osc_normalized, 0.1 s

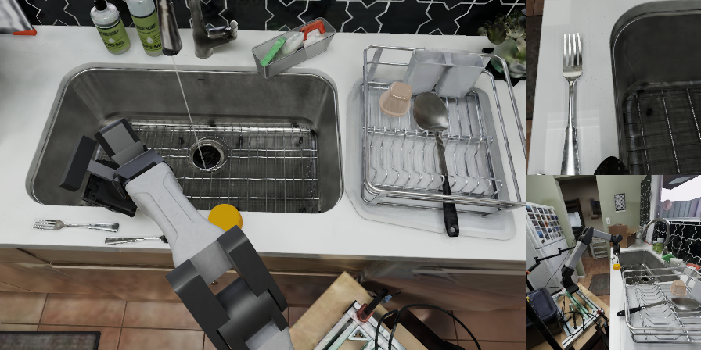R 563 10 294, 53 46 -71, 65 -76 -1, 28. Camera 150 0 1001, 33 -31 -89, -69 -73 0

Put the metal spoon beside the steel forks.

[-0.003, -0.003, 0.000, 0.000, 0.000, 0.000, 0.39]
